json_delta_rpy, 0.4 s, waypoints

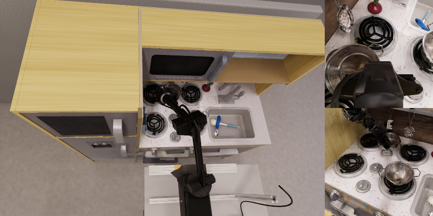R 406 42 121, 15 -60 -78, -92 -37 10, 8. Camera -1 250 1005, 37 -14 -92, -5 -99 13

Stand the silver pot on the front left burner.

{"arm": {"position": {"x": -12.9, "y": 0.3, "z": 12.8}, "rotation": {"roll": -0.3, "pitch": 0.2, "yaw": -0.9}, "grip": 0.00}}
